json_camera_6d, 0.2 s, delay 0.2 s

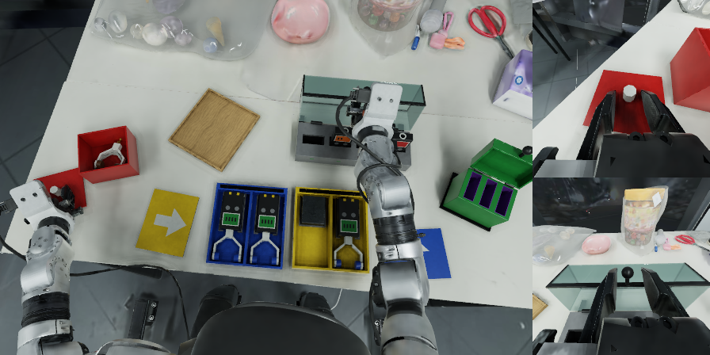R 192 -161 655, 10 -82 57, 99 11 -3, 32. L -425 30 708, -39 -55 73, 90 -41 17, 34. Camera 692, 0 -35 -94
{"right": {"position": [0.192, -0.161, 0.655], "rotation": [0.041, -0.568, -0.822, 0.994, 0.109, -0.025], "gripper": 0.032}, "left": {"position": [-0.425, 0.030, 0.708], "rotation": [-0.208, -0.724, -0.658, 0.896, -0.411, 0.168], "gripper": 0.034}}

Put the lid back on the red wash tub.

{"right": {"position": [0.190, -0.162, 0.655], "rotation": [0.040, -0.568, -0.822, 0.994, 0.103, -0.023], "gripper": 0.032}, "left": {"position": [-0.425, 0.028, 0.707], "rotation": [-0.201, -0.724, -0.660, 0.898, -0.406, 0.172], "gripper": 0.034}}
